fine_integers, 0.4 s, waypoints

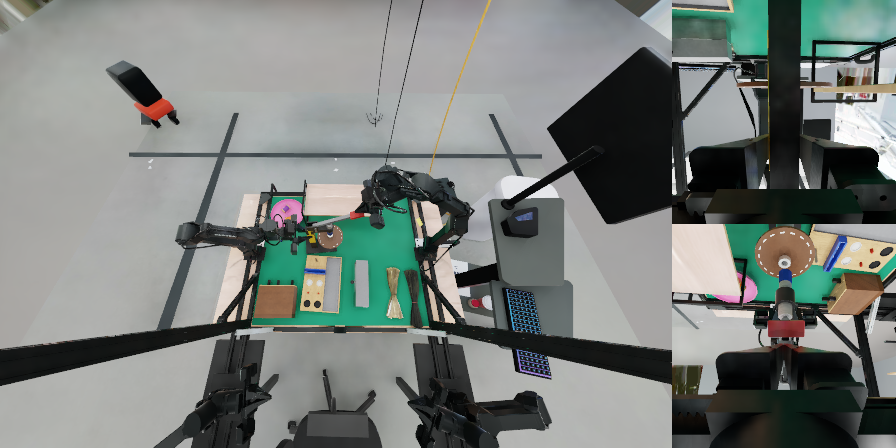R 62 -63 382, -7 74 -67, -100 -9 0, 0. L 39 144 190, 9 -98 -19, 100 9 0, 25. Camera -281 18 1024, 41 0 -91, 1 -100 0
6164,-6278,38200,-18177,16631,8034,0,3929,14396,19008,12714,13989,-10496,2486

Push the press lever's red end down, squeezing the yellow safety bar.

6244,-7822,34200,-18261,16516,8037,0,3941,14402,19038,12720,13999,-10484,1202
